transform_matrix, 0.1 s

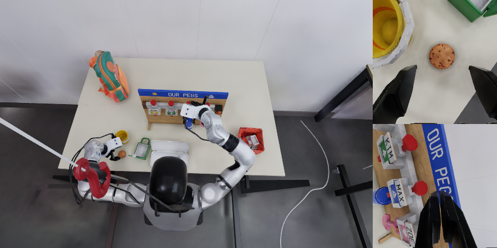R 383 -56 321, 76 45 -47, 60 -22 77, 0. L 232 322 49, 19 -30 -93, -87 -49 -1, 65. Camera -107 -45 1069, 46 1 -89, 4 -100 1
right matrix: -0.243 0.605 0.759 0.383 0.867 -0.216 0.449 -0.056 0.435 0.767 -0.472 0.321; gripper: 0.000
left matrix: 0.451 -0.873 0.186 0.232 -0.818 -0.488 -0.305 0.322 0.357 -0.015 -0.934 0.049; gripper: 0.065

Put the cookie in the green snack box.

right matrix: -0.243 0.605 0.759 0.383 0.867 -0.216 0.450 -0.056 0.435 0.767 -0.472 0.321
left matrix: 0.455 -0.873 0.176 0.232 -0.821 -0.488 -0.298 0.319 0.346 -0.009 -0.938 0.038
